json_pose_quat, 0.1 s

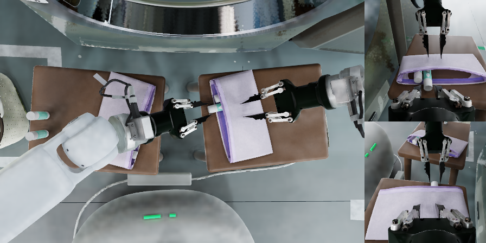R 459 -197 288, -17 68 -71, 97 25 0, 30. L 458 -107 265, 20 -81 -55, -97 -24 0, 25. Camera 452 -2 956, -3 -6 -100, 0 -100 6
{"right": {"position": [0.459, -0.197, 0.288], "rotation": [0.300, -0.566, -0.731, -0.234], "gripper": 0.030}, "left": {"position": [0.458, -0.107, 0.265], "rotation": [0.291, 0.693, -0.543, 0.374], "gripper": 0.025}}

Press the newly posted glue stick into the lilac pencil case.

{"right": {"rotation": [0.300, -0.567, -0.731, -0.234]}, "left": {"position": [0.456, -0.100, 0.265], "rotation": [0.292, 0.693, -0.543, 0.374]}}
